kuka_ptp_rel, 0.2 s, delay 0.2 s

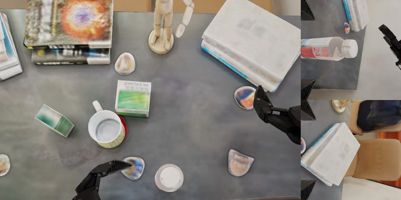R joints 27 -22 -18 -158 -57 72 -29, 369 -237 198, 79 9 -61, 13 -99 2, 108. L joints 55 69 -16 -137 12 -8 -7, 142 51 132, 34 -86 -39, -93 -37 1, 108. Camera 150 43 849, 26 1 -97, 3 -100 0

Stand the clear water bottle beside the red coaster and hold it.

L: PTP_REL {A1 0.09, A2 0.02, A3 0.06, A4 -0.02, A5 0.03, A6 -0.11, A7 0.07}
